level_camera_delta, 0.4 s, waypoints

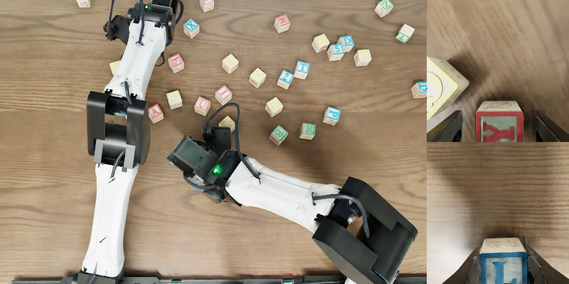R 29 872 231, -1 93 36, 100 0 1, 30. L -166 874 512, -41 89 20, 48 2 88, 51. Camera 900, 3 95 32, 100 -3 0

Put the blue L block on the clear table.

R500500500500500500484 L500500504503499500501
